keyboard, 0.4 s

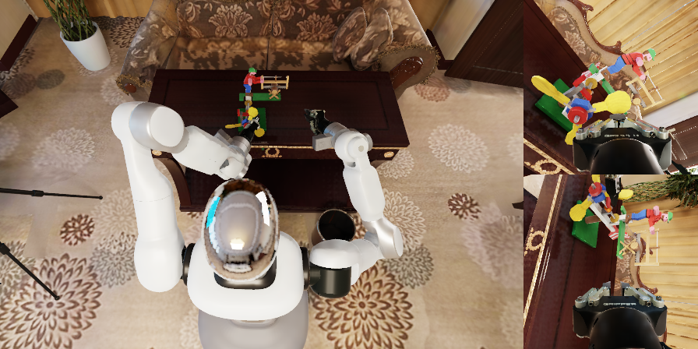R 177 863 764, -35 42 83, -10 -90 42, 18. L -5 882 762, 32 26 91, 55 -83 5, 0. Camera 1054, 1 87 49, 100 -1 0

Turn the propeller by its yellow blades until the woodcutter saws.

L> a23 r12
